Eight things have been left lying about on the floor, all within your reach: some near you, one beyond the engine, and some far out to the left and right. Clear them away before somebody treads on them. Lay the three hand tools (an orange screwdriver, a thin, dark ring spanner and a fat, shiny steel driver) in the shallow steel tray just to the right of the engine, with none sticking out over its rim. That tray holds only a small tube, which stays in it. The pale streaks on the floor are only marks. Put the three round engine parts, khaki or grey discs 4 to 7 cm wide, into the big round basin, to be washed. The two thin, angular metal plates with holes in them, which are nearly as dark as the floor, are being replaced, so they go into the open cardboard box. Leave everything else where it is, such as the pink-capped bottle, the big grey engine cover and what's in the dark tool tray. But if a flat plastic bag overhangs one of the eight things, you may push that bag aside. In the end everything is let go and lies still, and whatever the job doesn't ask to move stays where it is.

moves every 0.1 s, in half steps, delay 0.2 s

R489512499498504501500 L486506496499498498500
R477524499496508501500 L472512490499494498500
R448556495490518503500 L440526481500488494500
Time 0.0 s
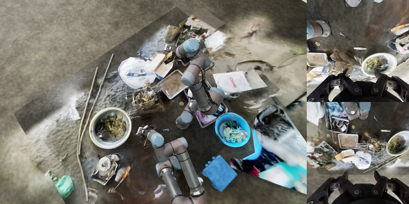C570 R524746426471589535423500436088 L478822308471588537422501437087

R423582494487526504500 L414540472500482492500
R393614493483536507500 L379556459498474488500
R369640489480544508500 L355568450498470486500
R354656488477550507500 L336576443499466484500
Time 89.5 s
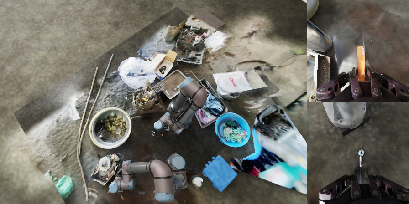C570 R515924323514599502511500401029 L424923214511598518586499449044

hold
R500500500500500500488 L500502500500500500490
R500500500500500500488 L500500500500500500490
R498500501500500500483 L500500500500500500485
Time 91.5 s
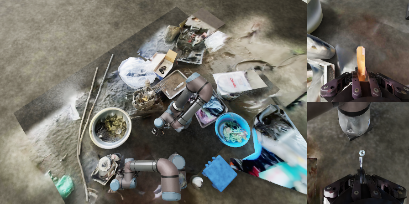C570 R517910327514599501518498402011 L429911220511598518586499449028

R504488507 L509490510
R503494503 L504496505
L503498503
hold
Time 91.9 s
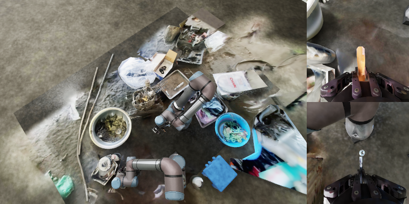C570 R518906329514599501522497403011 L432908223511598518586499448028

hold
hold
hold
hold
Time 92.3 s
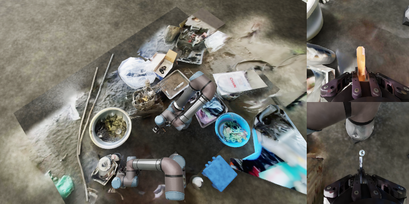C570 R518905330515599500523497403011 L432908224511598518586499448028

R509488516500494500490 L507494508
R518472532498486501490 L517486520
R540452569496472499490 L534474542501502502490
R558434602491462498490 L548464561500504500490
R580428634491458497490 L568456586
R597426661488456495490 L582452605500506500490
R610436678492470494490 L592450618500506500490
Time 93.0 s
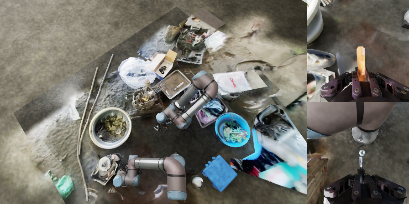C570 R521902335515599500530496405011 L435906227511598518586500448027

R619444687494482494490 L600452629500506500490
R629458691498500494490 L601456632500506500490
R635466691502512493490 L599460635500506500490
R645470688505516496490 L590466625500506500490
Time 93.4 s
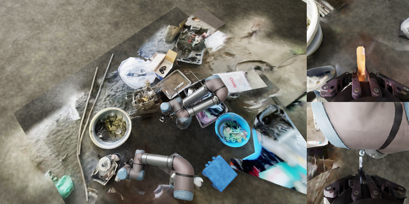C570 R532893354517599499544491411011 L444900240511598517584500446027

R654472685509516495490 L582470613
R654472683509506502490 L565478591
R651472682509498503490 L551484572500504500490
R639480690508486506490 L537488554
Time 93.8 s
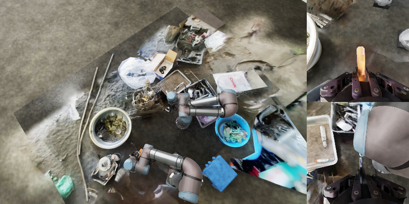C570 R550889380518598499539492408011 L456894257512598517583500444027

R627490700507478508490 L529492539
R599508710506474506490 L518494526
R577526719506472506490 L511498515
R547548724506474505490 L507498508
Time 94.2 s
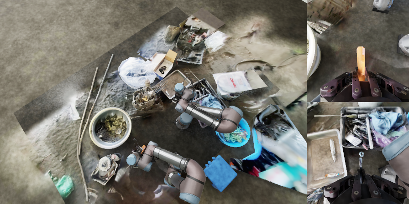C570 R564886400516599502542495409011 L461893264512598517582500443027

R524566725503476503490 L503500503
R502588719503478503490
R488602715502480501490
R478620695502482501490
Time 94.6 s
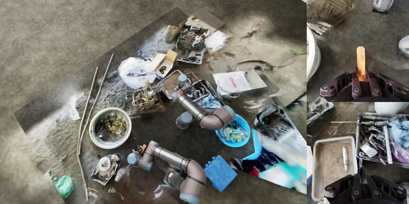C570 R571890429513599506553499415011 L463892266512598517582500443028

R471634680501484502490
R473630640501488502490
R477624605500492500490
R485600567
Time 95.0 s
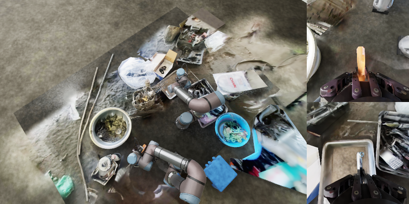C570 R569903453511599508559500419011 L463892266512598517582500443028

R491578538
R496552520
R499530511
R502516506500498500514
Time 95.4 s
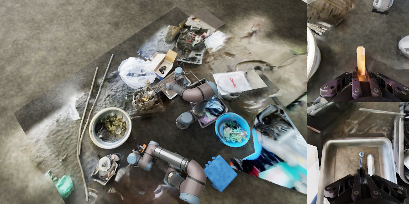C570 R566915463511599508561500421011 L463893266512598517582500443028

R502508501500498500512
R502504501500498500512
R502504499500500500512
R502502499500500500506
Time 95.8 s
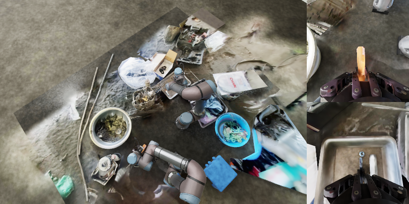C570 R566919464511599508562500421014 L463893266512598517582500443028

hold
hold
hold
hold
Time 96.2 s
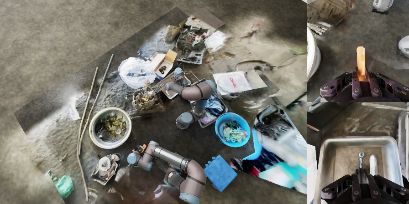C570 R566919464511599508562500421022 L463893266512598517582500443028

R504476499
R510452497
R541414492500500500505 L512496517
R571382487501500502505 L524492537500502500490
R613368478499500502539 L546484576
R644362471499500502539 L567478609500506500490
R669368465499500502540 L588474645500506500490
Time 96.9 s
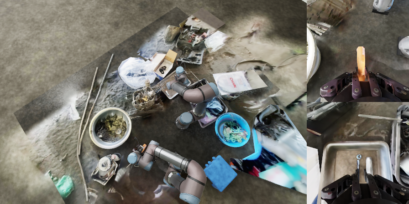C570 R571911463511599508562500421024 L464892268512598517582500443028

R686376460499500502540 L603472667500508500490
R696384457497500503540 L614472683500508500490
R702390456497500505531 L619472692500508500490
R706392454497500505522 L622472695500508500490
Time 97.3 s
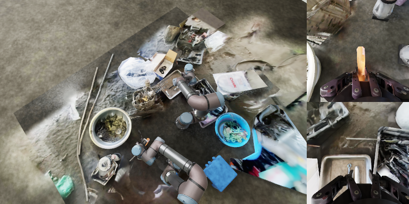C570 R587897460510599507562500421056 L471890281512598516581500441028

R705394453497500505520 L624474696500508500490
R705394453497500505509 L626476696500510500490
R704392451 L629478697500510500490
R704390449497500505500 L634482693500510500490
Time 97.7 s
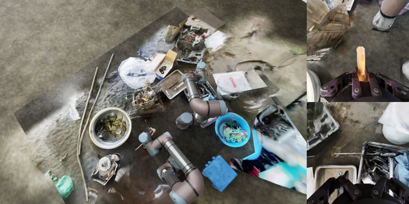C570 R611884455508599506562500421085 L485887303513598516579500438028

R704388449 L638484692500508500490
R704390451495500506500 L643486689500508500490
R705390453495500506500 L647488688500508500490
R706392454495500506500 L652492684500508500490
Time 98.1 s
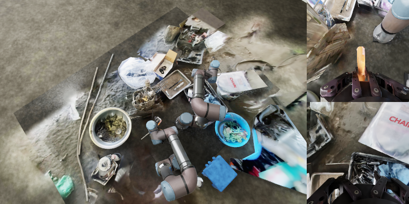C570 R639870449506600505562500421087 L502884330514598515576499435027

R706394454495500506500 L655494681500508500490
R708396456 L660498677500508500490
R708396456 L662502675502508501490
R708398456497500505500 L665506672502510501490
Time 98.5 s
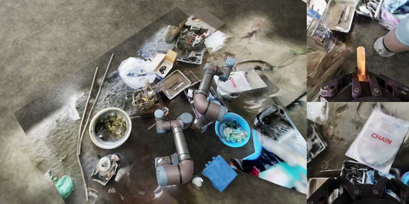C570 R663857444504600503562500421087 L519883352514598514574499432027

R708398454 L667508671502510501490
R708398454 L666512669500510500490
R709398453497500503500 L668514669500508500490
R697404455 L666518669500508500490
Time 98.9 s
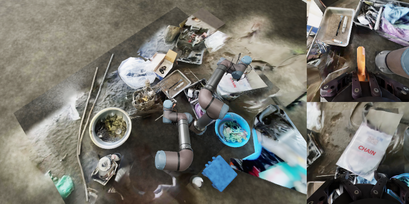C570 R688845439502600502562500421087 L539884373514598514571500430027

R687410456497500503500 L664522670500508500490
R652428464 L659528673500508500490
R620444470 L652532678500508500490
R578464481 L636540687500510500490
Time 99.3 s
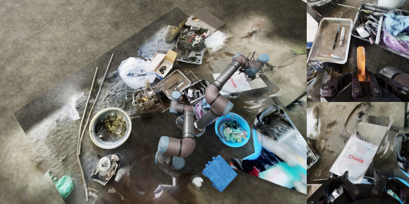C570 R713833434501600500562500421087 L558886393515598514568500427027

R547478488 L622546695500510500490
R525488492 L585554704500510500490
R511494497 L553562710500508500490
R506498498 L507566711500508500490
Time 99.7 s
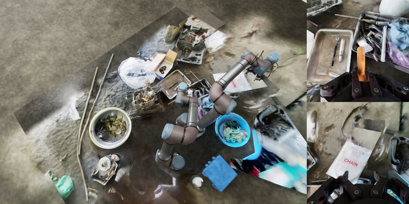C570 R724828431500600500562500421087 L573889412516598513566500425027

L471570709500506500490
L436572703
L414574698500504500490
L403582682
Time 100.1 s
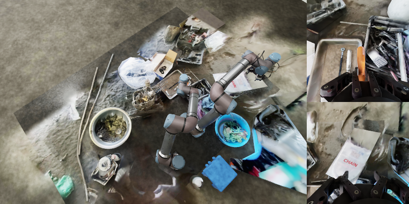C570 R725827431500600500562500421087 L578898441516598512563500422027

L398588667
L415588628
L432586594
L455574560
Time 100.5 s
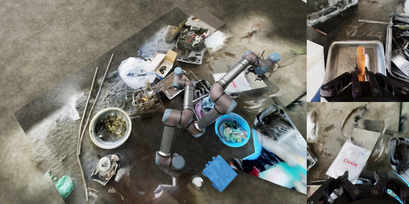C570 R725827431500600500562500421087 L569906461516598512562500422027

L473562535
L485542519
L492526509
L497514505502500499514
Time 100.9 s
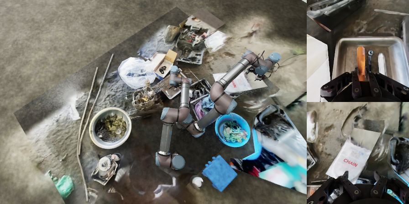C570 R725828431500600500562500421087 L561916472516598512562500422027

L499506502502500499512
L501502502502500499512
L500502500500500500512
L500498500500500500509
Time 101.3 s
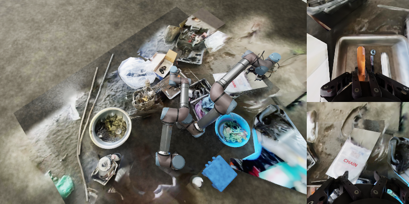C570 R725828431500600500562500421087 L560919473516598513562500422029

hold
hold
hold
L500472500
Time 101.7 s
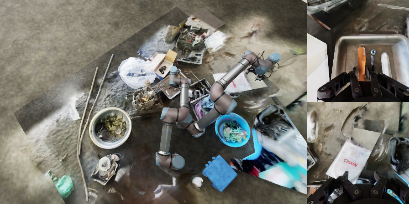C570 R725828431500600500561500421087 L560919473516598513562500422039

L500446500
L498398501502500499505
L494358502502500499505
L490322501504500499540
L485296498506500500540
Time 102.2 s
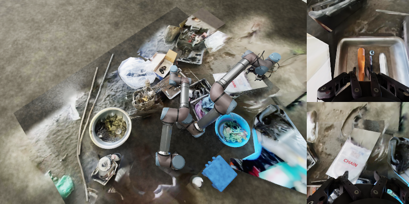C570 R725828431500600500562500421087 L560913473516598513562500422039

L480286496510500499540
L479282492510500499540
L485308484510500499533
L491336476508500500519
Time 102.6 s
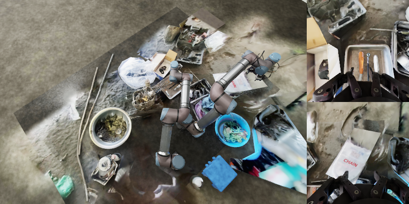C570 R725828431500600500562500421087 L559894473517598514562501422054

L512398465502500499506
L529452458496500501500
L546524459492500500500
L560584463488500502500
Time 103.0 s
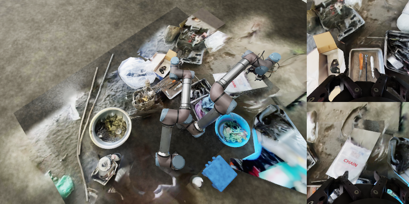C570 R725827431500600500562500421087 L557871471517597518562504422087

L553608476490500501500
L546618486492500500500
L531590493
L520560498
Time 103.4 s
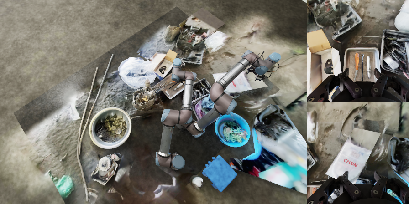C570 R725827431500600500562500421087 L563877466517598514562501422087

L512538498
L508526500
L506516498
L504512499
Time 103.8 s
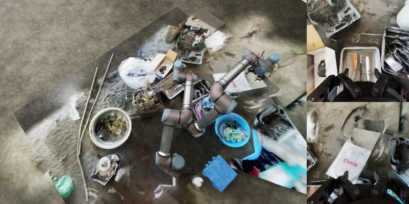C570 R725827431500600500562500421087 L566884466517598513562500422087

L504510499
L502506499
hold
hold
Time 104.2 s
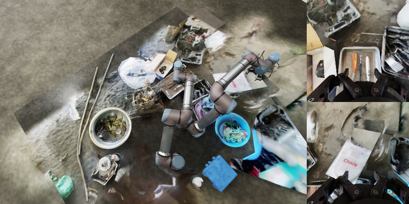C570 R725827431500600500562500421087 L566886466517598512562499422087

hold
hold
hold
hold
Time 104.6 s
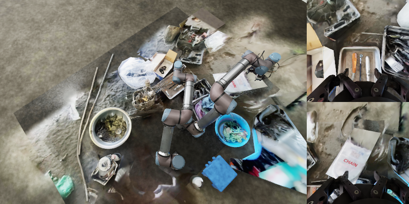C570 R725827431500600500562500421087 L566886466517598512562499422087

hold
hold
hold
hold
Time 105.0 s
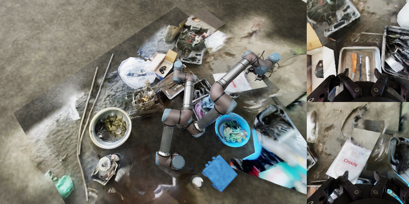C570 R725827431500600500562500421087 L566886466517598512562499422087

hold
hold
hold
hold
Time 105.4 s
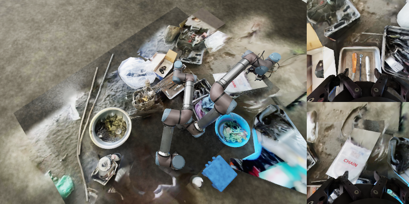C570 R725827431500600500562500421087 L566886466517598512562499422087

hold
hold
hold
hold
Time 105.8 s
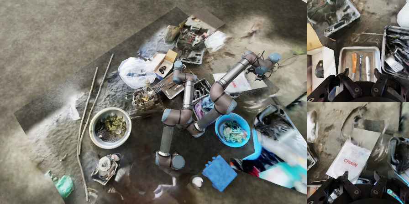C570 R725827431500600500562500421087 L566886466517598512562499422087

done
